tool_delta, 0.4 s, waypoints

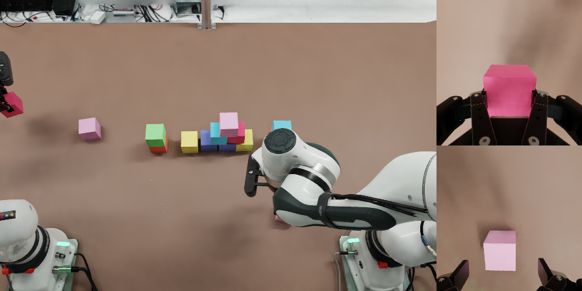R 204 965 283, 18 98 -7, 17 4 98, 88. L -730 962 618, 4 100 -1, 38 -3 -92, 54. Camera 1094, 1 90 43, 100 -1 0

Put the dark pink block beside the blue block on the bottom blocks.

R468488546496506501501 L643600480503496512460
